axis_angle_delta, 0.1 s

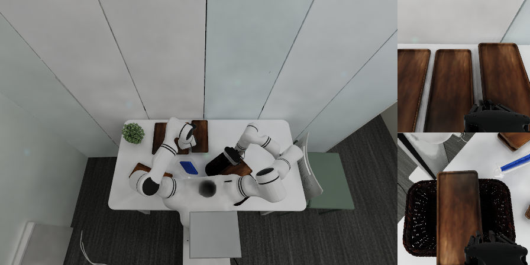R 216 -157 141, -13 17 -98, 80 60 0, 17. L 402 84 47, 42 0 -91, 0 -100 0, 6. Camera -186 23 1305, 46 1 -89, -1 -100 -2

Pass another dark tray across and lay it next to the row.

right position: 0.0 0.0 0.0; gripper: 1.8
left position: -0.1 0.1 -0.2; rotation: 0.69 0.70 0.18 0.1; gripper: 0.0
